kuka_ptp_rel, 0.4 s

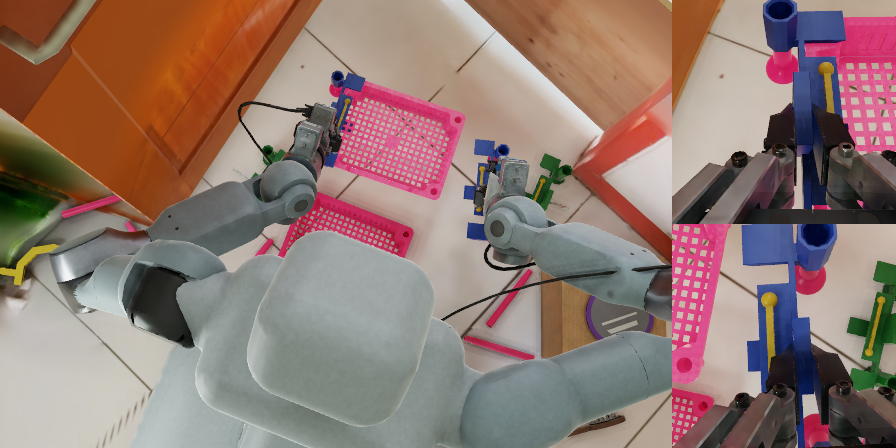R joints 19 42 -98 114 116 -6 45, 409 -165 219, 38 9 -92, 26 -97 2, 10. L joints 68 -54 8 -107 -56 22 -46, 443 180 180, 71 2 -71, 4 -100 1, 10. Camera 1 -3 1792, 15 6 -99, 37 -93 0

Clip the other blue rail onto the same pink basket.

R: PTP_REL {A1 -3.67, A2 2.04, A3 1.68, A4 -5.12, A5 3.57, A6 4.57, A7 1.17}
R: GRIP(0.0)
L: PTP_REL {A1 0.80, A2 -1.57, A3 1.58, A4 -1.60, A5 1.49, A6 0.28, A7 -3.05}
L: GRIP(0.0)
